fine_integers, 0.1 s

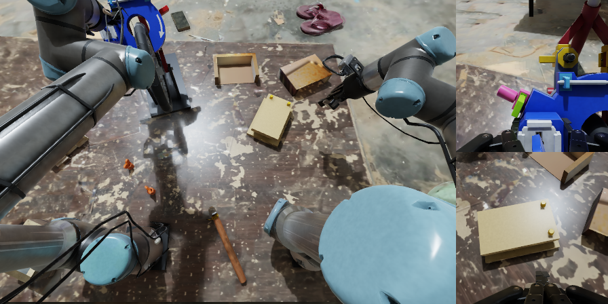R 485 -347 218, 21 27 -94, 78 -62 0, 0. L 667 375 364, 68 21 -70, 29 -96 0, 51. Camera 82 12 780, 36 -3 -93, -1 -100 2
48472,-34739,21839,-26601,-12791,-4696,7,66693,37450,36394,-27643,-4136,-11626,5138

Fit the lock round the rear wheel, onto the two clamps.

48475,-34740,21842,-26601,-12790,-4695,44,66898,37558,36077,-27616,-4136,-11680,1171
